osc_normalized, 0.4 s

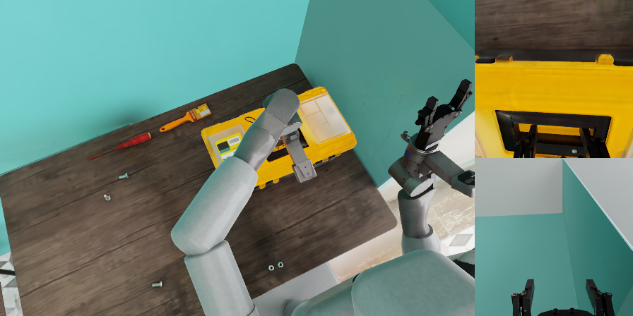R 305 -286 591, 29 2 96, 5 -100 0, 70. L 485 -84 208, 10 -12 -99, 3 99 -12, 55. Camera 153 210 1118, 35 -16 -92, -42 -91 0

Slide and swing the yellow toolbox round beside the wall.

[0.000, 0.000, 0.000, 0.000, 0.000, 0.000, -1.00, -0.092, 0.063, -0.004, 0.050, 0.066, 0.007, -0.99]
